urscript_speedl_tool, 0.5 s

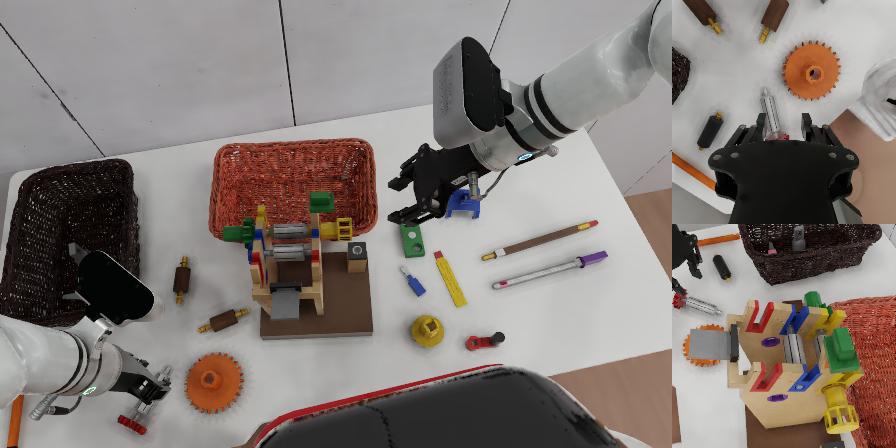R 81 495 284, -53 85 4, 6 -1 100, 41. L -254 651 95, 4 100 9, 80 2 -59, 37. Camera 792, 0 89 45, 100 0 0

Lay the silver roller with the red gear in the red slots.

speedl(in_tool([0.000, 0.000, 0.000, 0.00, 0.00, 0.00]), a=5) # right
rq_move(80) # right
speedl(in_tool([-0.047, -0.031, 0.083, 0.02, 0.03, -0.25]), a=5) # left
rq_move(95) # left
